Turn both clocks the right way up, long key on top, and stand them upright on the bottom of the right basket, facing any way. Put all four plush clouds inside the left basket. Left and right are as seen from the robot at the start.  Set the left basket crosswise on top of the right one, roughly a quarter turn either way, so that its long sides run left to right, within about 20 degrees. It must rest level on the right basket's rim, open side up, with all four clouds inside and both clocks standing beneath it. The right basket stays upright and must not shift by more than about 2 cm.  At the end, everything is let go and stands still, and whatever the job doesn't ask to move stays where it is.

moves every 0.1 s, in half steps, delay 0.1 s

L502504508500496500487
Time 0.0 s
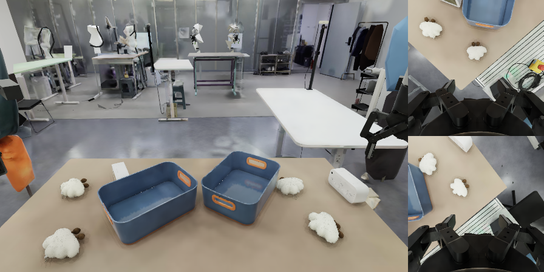C526 R601564350501600501574500433085 L395565353500600500574500432085

L507510517500492500487
L515522540500482500488
L523532556500474500500
L531546584500462500500
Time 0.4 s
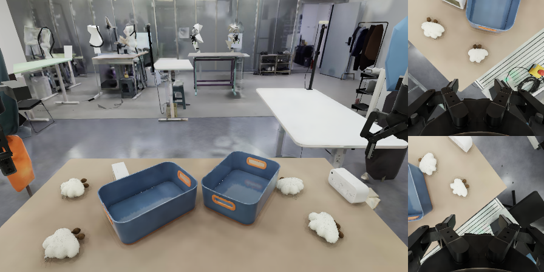C526 R601564350501600501574500433085 L399569361501600500581500442072

L536554597498454501500
L540560608498450501500
L542560607498450501500
L542560607500450500500
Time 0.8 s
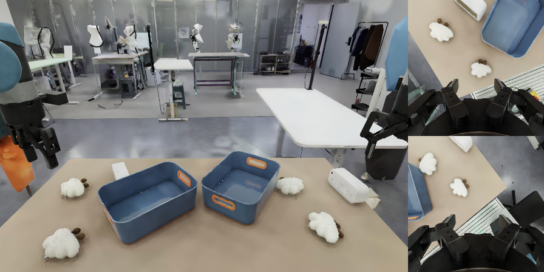C526 R601564350501600501574500433085 L405578378500600500594500466072

L540560608500448500500
L540562608500448500500
L540562608498448501500
L540562608498450501500
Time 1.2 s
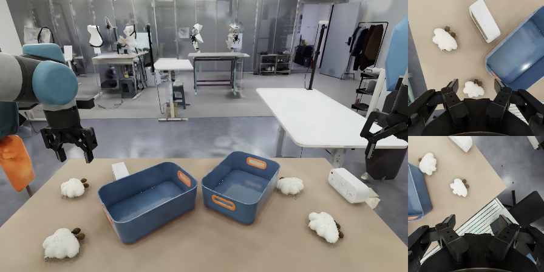C526 R601564350501600501574500433085 L413589398500600500600500498072

L539562609498450501500
L539562606500450500500
L538562605500450500500
L532554590498456501500
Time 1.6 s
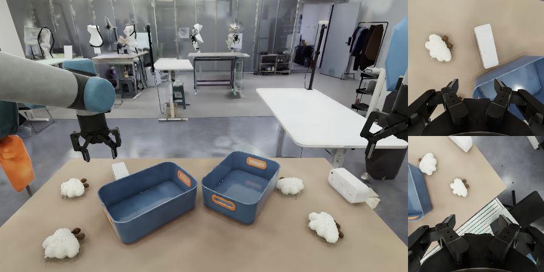C526 R601564350501600501574500433085 L421599418500600500596499529072

L527548577498462501500
L517532550498476501500
L510524534500484500500
L503512514498494501500
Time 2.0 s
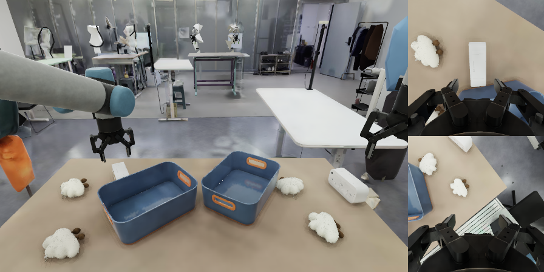C526 R601564350501600501574500433085 L425605429500600500589500546072

L500508504
L497504499
L497504499
L499504498
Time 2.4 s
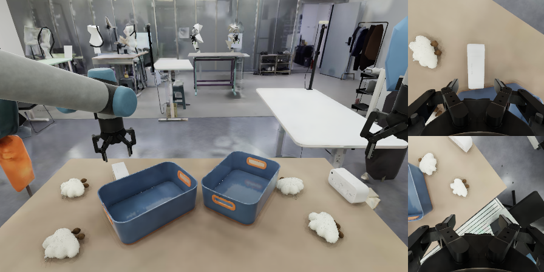C526 R601564350501600501574500433085 L426606430500600500588500547072

L498504497
L498504497
L499504498
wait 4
L500514500
L500526500
L500558500
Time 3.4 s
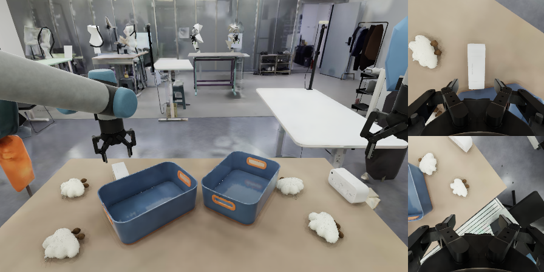C526 R601564350501600501574500433085 L426608430500600499588500547072

L500580500
L500586500
L501572502
L501552502
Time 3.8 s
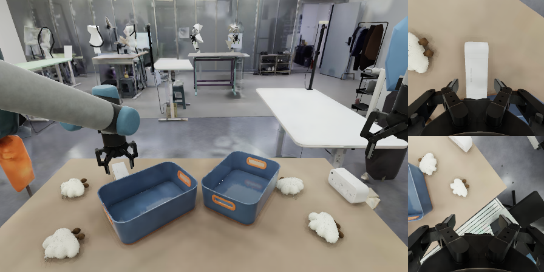C526 R601564350501600501574500433085 L426622430500600499588500547072

L500542500
L500522500502500499460
L500508500502500499460
L500498500500500500460
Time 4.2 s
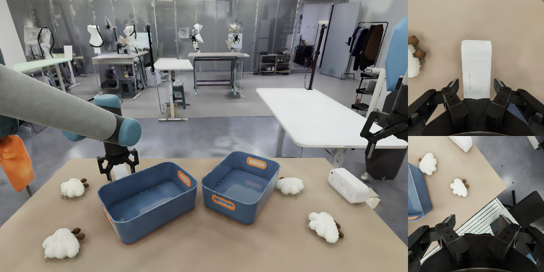C526 R601564350501600501574500433085 L426627430500600500588500547049

L500498500500500500475
L500498500500500500487
L501498502502500499487
L501498502500500500487
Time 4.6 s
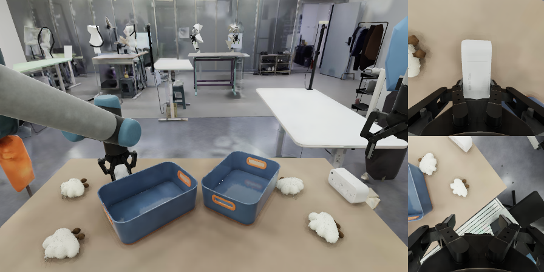C526 R601564350501600501574500433085 L426627430500600500588500547043

hold
R495500503502496503487 L500486500
R491500508506492506487 L500474500
R476502518514480513487 L501438502
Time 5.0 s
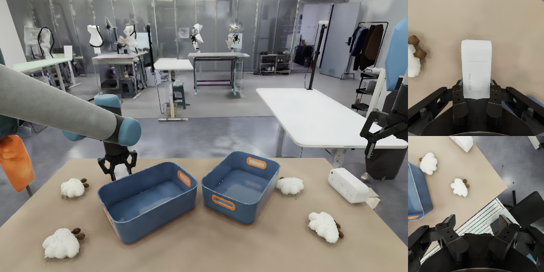C526 R600564351500600502576502435073 L425626430500600499588501547043

R466502529520472519500 L502412503
R449502540528458530500 L502376503
R441502547533452534500 L503358501
R434502551538446538500 L518368495512504498490
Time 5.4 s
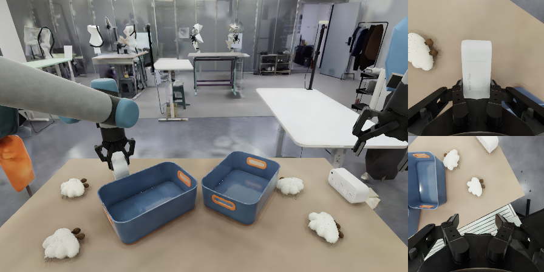C526 R590564358477596518588528461072 L426604429500600499588501547043

R433502552537446537500 L533392489520510495490
R433500552536446539500 L561428475537522493490
R432502550536446539500 L580446466546528492490
R433502549536446539500 L595462458555534492490
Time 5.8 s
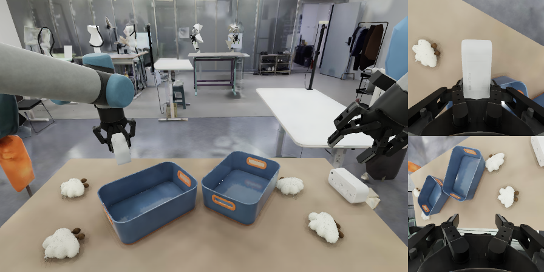C526 R579564367451583526585552496072 L435593426504598518593490536043

R433502549538446538500 L597462457555534492490
R433502549538446538500 L598464454557534491490
R433500549538446538500 L598462454557534491490
R433498549537446537500 L598464454557534491490
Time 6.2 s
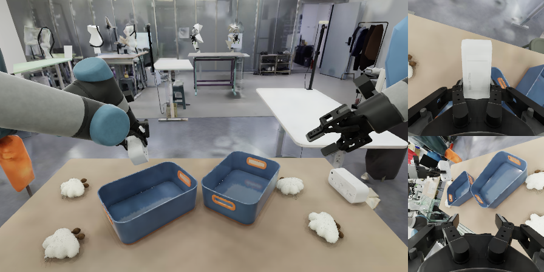C526 R567564376424561521565567537072 L452587418516586549597476510043

R433498549537446537500 L598464454555536492490
R433498549538446538500 L597464452555534492490
R433498549538446538500 L597464452555534492490
R434498551538446538500 L599466451557534491490
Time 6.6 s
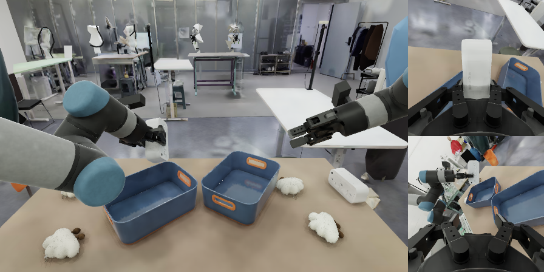C526 R555564384407537504529566569072 L470580409534562570594473479043

R436498550538446538500 L599468451555536492490
R436500550538444538500 L598470449555536492490
R435500548538444538500 L598472449555534492490
R435502548538444538500 L596472450555534492490
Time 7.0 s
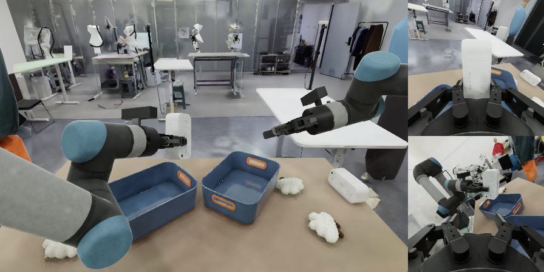C526 R543564393404516476487549586072 L488574401554533578584481450043

R436502545538446538500 L596472450553534493490
R439504546538446538500 L584474457547530494490
R438504544536448539500 L573478463540524494490
R446504539530454533500 L551486476528516496490
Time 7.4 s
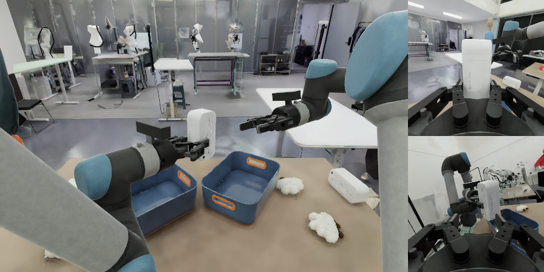C526 R532564402415503447448520583072 L503569393569506572573496431043

R454504533525462527500 L536490482517512497490
R471502521517474518500 L516496491506506499490
R480504514511482512500 L509498495
R491502505506492506500
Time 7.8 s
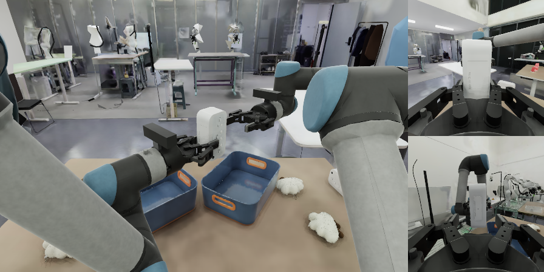C526 R525564407427500432432501573072 L507568391572501569569500428043

R495502503
hold
hold
hold
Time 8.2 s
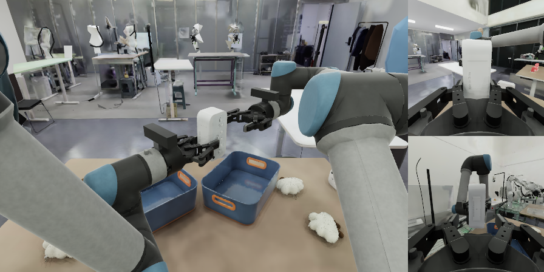C526 R524564407428500431431500572072 L508568391572500569569500428043

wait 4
R494490494
R490478487
R466476464
R445480444
R437488437
R443490445
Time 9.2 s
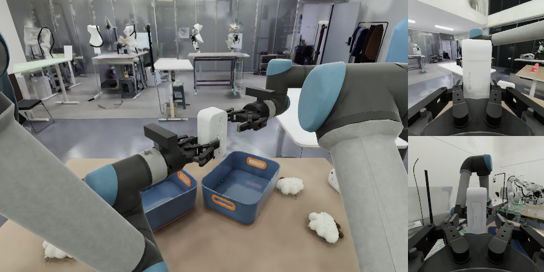C526 R515561398428499431431500572072 L508568391572500569569500428043

R459494459
R468494468
R486496483500500500460
R496496493500500500460
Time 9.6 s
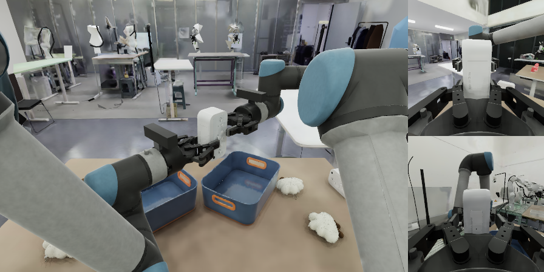C526 R510561393428499431431500572071 L508568391572500569569500428043

R502496499500500500460
R502496499500500500474
R500498500500502500487
R500498500500502500487
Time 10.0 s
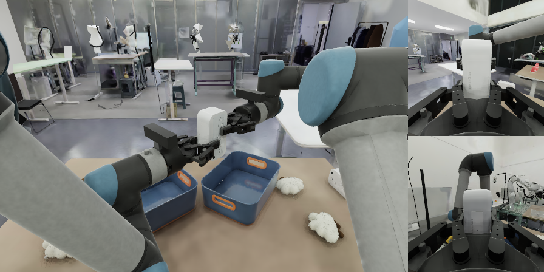C526 R510561393428499431431500572043 L508568391572500569569500428043

R500498500502500499487
hold
R503502505502504495490 L500500500500500500527
R507506508501508490490 L499500498500500500527
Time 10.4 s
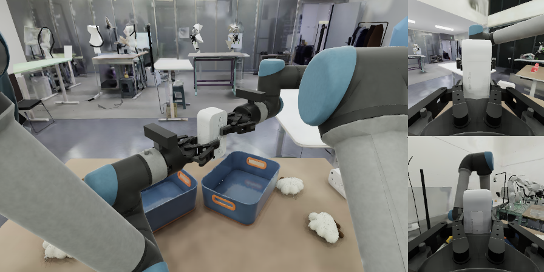C526 R510561393428500431431501572043 L508568391572500569569500428043

R515518519502516476490 L490500490500500500527
R523526528503522464490 L480500481500500500516
R533536541505534447490 L455498461
R538540547505538440490 L436498444
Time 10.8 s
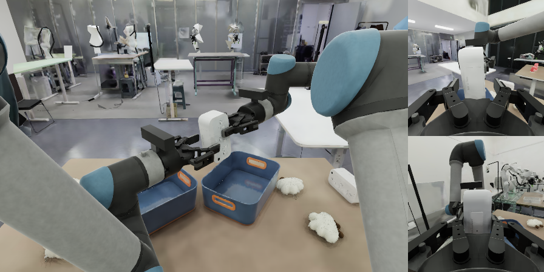C526 R514566398421517441442512581043 L505568387573501569569500427070

R542544550506542433490 L416506441501508513515
R543546552506542433490 L410516450498514524515
R543548552505544431490 L401530464496524541514
R546548552506544433490 L397540473494528547500
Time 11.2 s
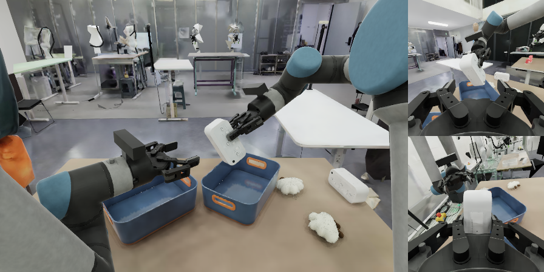C526 R521574407423553464475527593043 L489572377577512563562508422085

R545548551505544431490 L394544479495532553500
R545546551506544433490 L392544480495532553500
R544546549505544431490 L391542479494534554500
R545546548506544433490 L391544479494534554500
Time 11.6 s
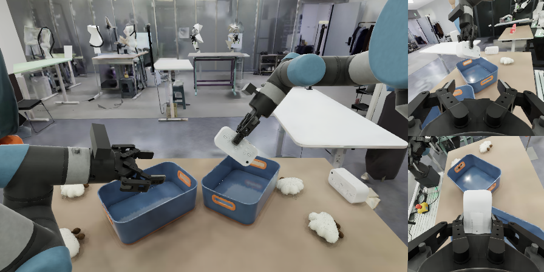C526 R529583417447583485514526595043 L471581374579542544538522410085

R545546548506542433490 L391544479495532553500
R545546551507542434490 L391544479495532553500
R539540545504536442490 L392542480495532553500
R532534537504532450490 L392542480495534553500
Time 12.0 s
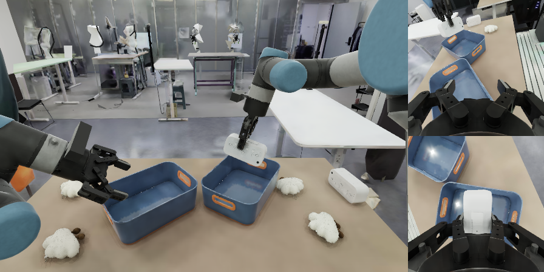C526 R537592425483599497546510588043 L451590369568569526509527404085

R521524525502522467490 L392542480495532553500
R514516520503514477490 L392542480495532553500
R506508510502506492490 L392540480496532555500
R501504506 L391542481496534555500
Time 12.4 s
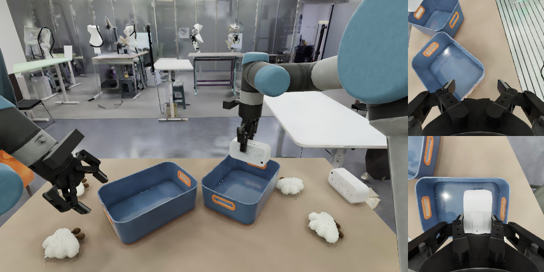C526 R541595429500600500556501583043 L432598366544589511480521404085

L391540481495532553500
L393540482495532553500
L409534485496528546500
L421530487497524539500
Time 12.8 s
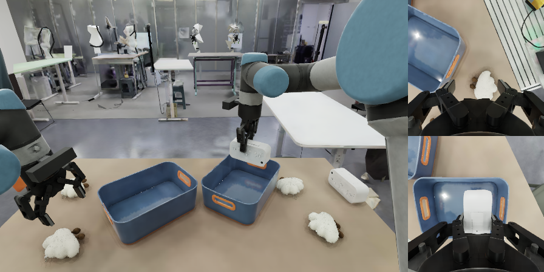C526 R541595429499600500556501583043 L413606362513599502455507411085

L447518491496516525500
L464512493498510517500
L485506497500504509500
L492504498
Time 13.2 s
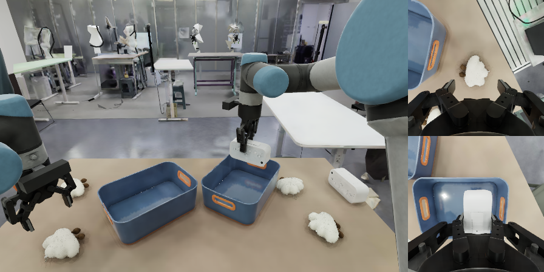C526 R541595429500600500556500583043 L406608361500600500448500415085

hold
L496500497
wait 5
R500510500 L500510500
R498522501 L502520499
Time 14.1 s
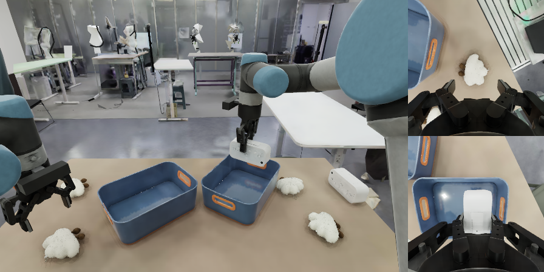C526 R541595429500600500556500583043 L406609361500600500448500415085

R497556499 L503546498
R496582497 L505566497
R500600496 L503584498
R500600496 L502588499
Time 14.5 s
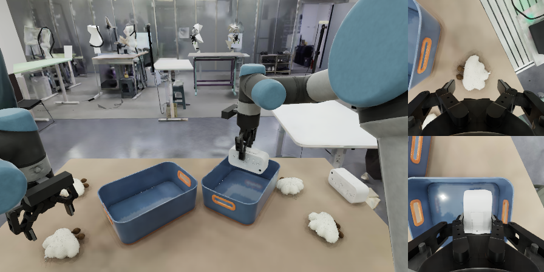C526 R540607429499600500556500583043 L406619360500600501448500414085

R502582495 L500578500
R503562496 L500562500
R503542496 L500542500
R503536496 L500534500
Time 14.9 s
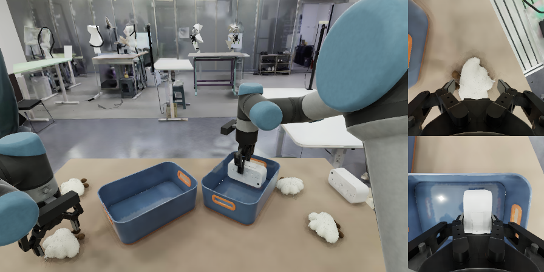C526 R540619429499600500556500583043 L406631361500600500448500414085

R502522495497498499519 L500518500498500501471
R502510495497498499519 L500508500498500501471
R502502495499500498519 L500500500500500500473
R503502496500500500511 L501500502500500500489
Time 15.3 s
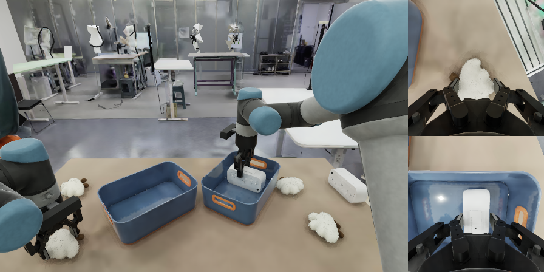C526 R540622429500600500556500583062 L406633360500600500448500414063

L501500502500500500493
L500500500500500500493
L500500500500500500493
hold
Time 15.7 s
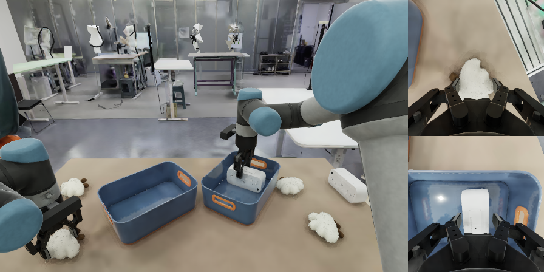C526 R540622429500600500556500583062 L406633360500600500448500414063

hold
hold
hold
R500488500 L500488500
R500476500 L500476500
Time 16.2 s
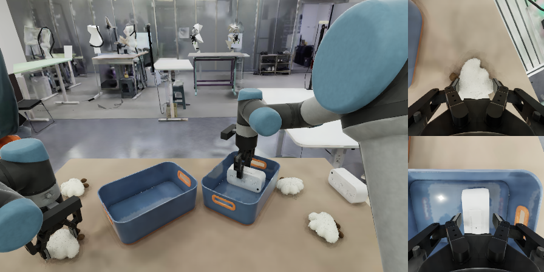C526 R540622429500600500556500583062 L406633360499600500448499414063

R503442501 L501444502
R504418503 L501420502
R525414500500508500510 L502384503
R546428497500512500510 L501368502
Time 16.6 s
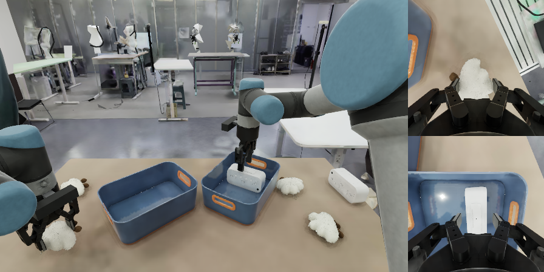C526 R541610428500600499556501583062 L406620360499600499448499414063

R586458490502522499510 L513378511502496499490
R611480485502528499500 L523400521502494499490
R634498482500536500500 L550442548502484499490
R639500481500536500500 L569468565500478500490
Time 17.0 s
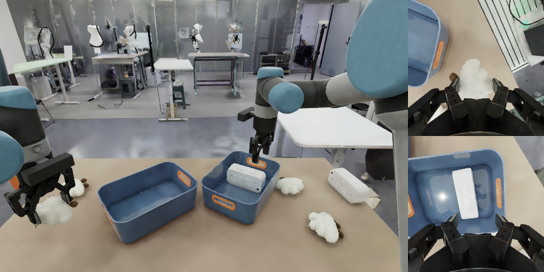C526 R560605426500600499569500572072 L410601364500600500452500412063

R642502482500536500500 L591496584500470500490
R642504482502536499500 L599500591500468500490
R642504482500536500500 L603506598500468500490
R642504479500536500500 L602506596500468500490
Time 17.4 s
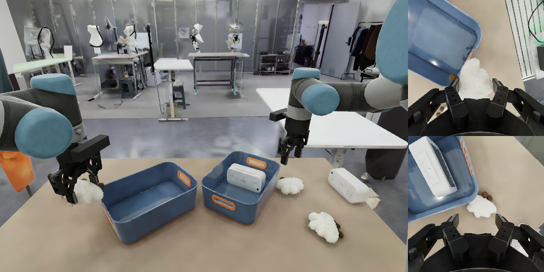C526 R586606422500600499584500555072 L427601380499600500470499405063

R642502479500536500500 L590506582500472500490
R642502479502538499500 L575504568502476499490
R639502481502536499500 L551502545500484500490
R639504481500536500500 L536502530500490500490
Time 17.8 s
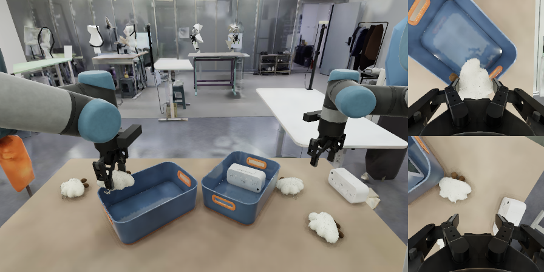C526 R612606418500600500594500534072 L441602393500600500486500401063

R619504483500530500500 L517500513
R602504486500526500500 L507500505
R567502492500518500500
R545502495500512500500
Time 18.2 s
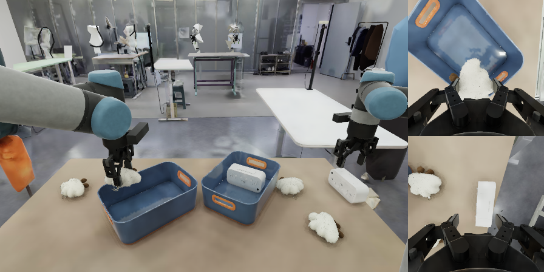C526 R631606415500600500598500517072 L442602395499600500487500401063

R521502500
R510502501
R501502502
hold
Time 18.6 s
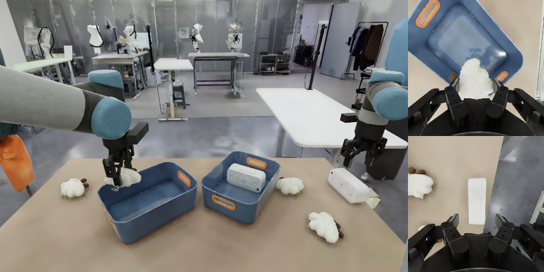C526 R634607415500600500599500515072 L443602395499600500487500401063

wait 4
R501514502 L500514500
R501526502 L500528500
R500558500 L500566500
R497580499 L500592500
R497586499 L499610498
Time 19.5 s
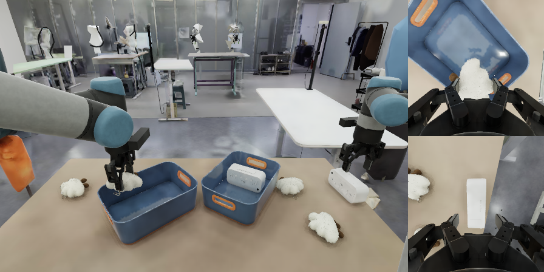C526 R634615416500600500599500515072 L443611395500600500487500401063

R497574499 L499606498
R498556497 L498580497
R497546495 L498556497
R498524497500500500460 L498526497500500500517
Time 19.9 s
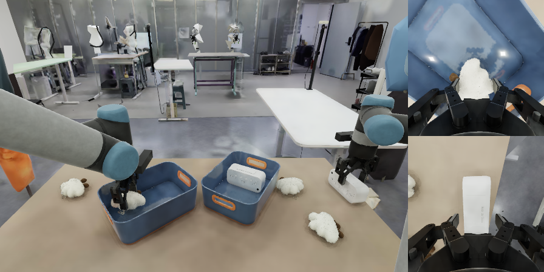C526 R634626416500600500599500515072 L443626395500600500487500401063

R496510497500500500460 L498512497500500500517
R498500497500500500460 L498502497500500500517
R498502497498500501474 L498502497500500500507
R498502497498500501487 L498502497
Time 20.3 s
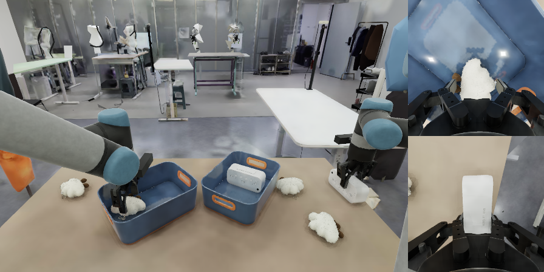C526 R634627416500600500599500515043 L443627395500600500487500401080

R498502497498500501487
R498502497500500500487
hold
hold
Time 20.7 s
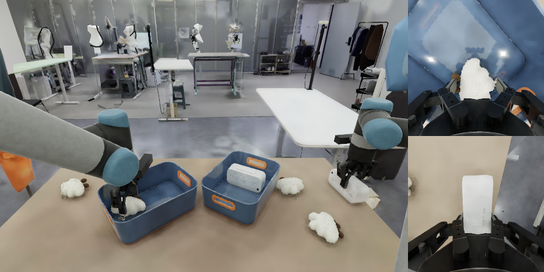C526 R634627416500600500599500515043 L443628395500600500487500401080

hold
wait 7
R498488497 L500486500
R498476497 L500472500
R499442498 L500436500
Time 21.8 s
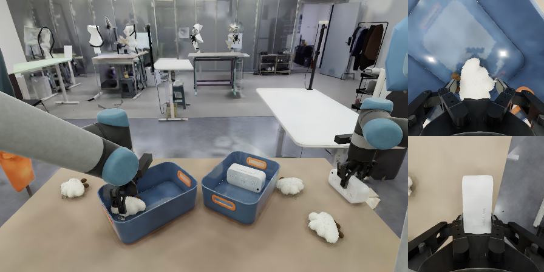C526 R633625415500600500599500515043 L443626395500600500487500401080

R501414502 L501408502
R500376504 L512388498503496489492
R500360504 L522386494505492481492
R483370503504492507490 L547404485512482461492
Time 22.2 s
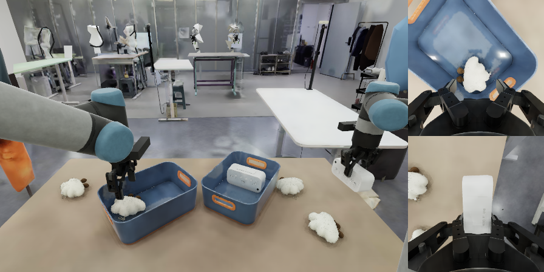C526 R633607415500600499599501515043 L444608394505600502489502401072

R468394500508486514490 L562422479516476447500
R434430493510474526490 L575436474521470435500
R414450491514468533490 L575436474521470435500
R395466486516460541490 L574438472523468434500
